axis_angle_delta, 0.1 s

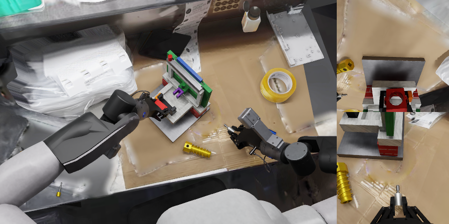R 298 -229 33, 61 34 -71, 46 -89 -2, 13. L 423 -21 142, 24 -44 -87, 88 48 0, 40. Camera 108 61 1099, 29 -10 -95, -34 -94 0

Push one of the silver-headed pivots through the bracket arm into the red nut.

right position: 0.6 2.1 3.7; rotation: 0.92 0.38 -0.10 5.2; gripper: 0.0
left position: 0.0 0.0 0.0; rotation: -0.90 0.44 0.06 0.1; gripper: 0.0
